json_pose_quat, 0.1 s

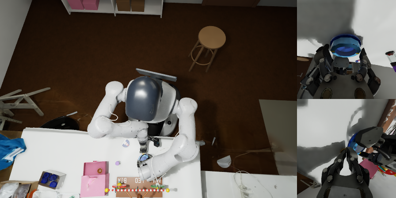R 321 37 14, 57 19 -80, 76 24 60, 0. L 375 54 19, -20 -15 -97, 59 -81 1, 86. Camera 328 77 1340, -31 -8 -95, -25 97 0
{"right": {"position": [0.321, 0.037, 0.014], "rotation": [0.183, 0.559, 0.767, 0.257], "gripper": 0.000}, "left": {"position": [0.375, 0.054, 0.019], "rotation": [0.044, 0.944, 0.306, -0.118], "gripper": 0.086}}

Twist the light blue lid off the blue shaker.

{"right": {"position": [0.319, 0.036, 0.011], "rotation": [0.181, 0.557, 0.770, 0.252]}, "left": {"position": [0.374, 0.054, 0.023], "rotation": [0.044, 0.946, 0.305, -0.105], "gripper": 0.047}}
